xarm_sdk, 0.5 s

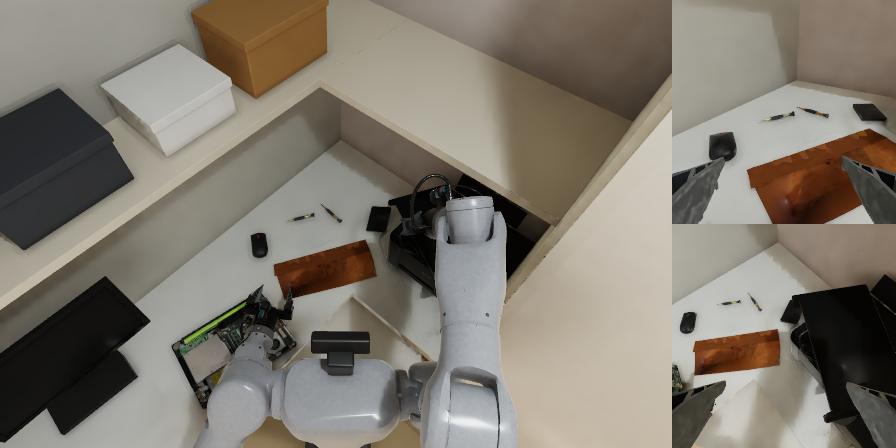R 356 -193 545, 56 10 -82, 15 -99 -2, 82. L 359 198 167, 96 -13 -25, -13 -99 1, 83. Camera -179 7 1339, 56 1 -83, 1 -100 0
right.set_servo_cartesian([356.2, -192.6, 545.1, -178.6, -34.9, 7.9])
right.set_gripper_position(846)
left.set_servo_cartesian([358.9, 197.7, 167.4, 178.4, -75.8, -6.0])
left.set_gripper_position(850)

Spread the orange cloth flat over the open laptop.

left.set_servo_cartesian([392.2, 176.5, 148.6, 192.5, -64.3, -29.7])
left.set_gripper_position(755)
